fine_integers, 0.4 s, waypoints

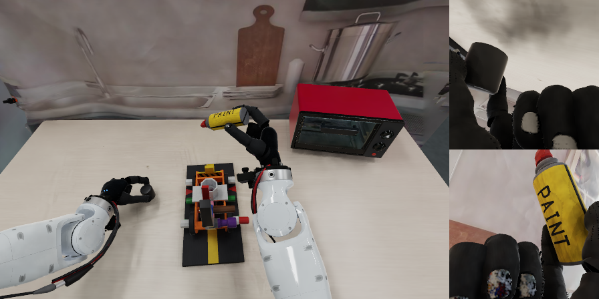R 523 -26 340, 22 81 55, -96 29 -4, 35, tips -11 -129 195, -3 -180 191, -4 -127 90, 6 -125 86, 10 -127 69. L 517 246 50, 20 -74 -64, 94 34 -10, 33, tips -28 135 191, -24 176 184, -11 134 94, -1 132 79, 10 126 67. Camera 93 -15 699, 68 1 -73, 0 -100 -2
52329,-2624,33973,-6641,8232,11441,3462,-1074,-12904,19526,-325,-18014,19113,-372,-12695,9030,638,-12517,8567,1023,-12677,6927,51655,24620,4956,13247,19786,-7317,3344,-2837,13499,19096,-2404,17561,18395,-1100,13384,9435,-142,13178,7944,981,12579,6708

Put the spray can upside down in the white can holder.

52349,-2691,33943,-6684,8204,11471,0,-1088,-12939,19520,-331,-18023,19116,-384,-12698,9019,636,-12517,8565,1033,-12672,6938,51607,24878,3638,13593,19869,-6710,0,-2908,13525,19089,-2420,17583,18405,-1094,13383,9443,-145,13180,7939,984,12577,6712
